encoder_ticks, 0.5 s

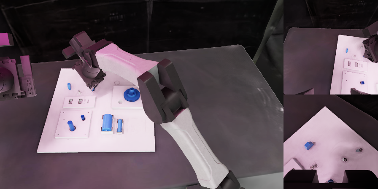R joints 33 143 129 -44 0 0, 481 65 38, 45 29 -85, 55 -84 0, 10. L joints -1 72 72 -42 -1 0, 336 244 219, 74 0 -67, -1 -100 -1, 74. Camera -124 0 706, 62 -13 -77, -20 -98 1
2427,3671,3517,1543,2051,2047,10,2035,2871,2863,1574,2040,2047,74

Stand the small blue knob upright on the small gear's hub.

2367,3443,3346,1481,2053,2054,0,2035,2871,2863,1574,2040,2047,74
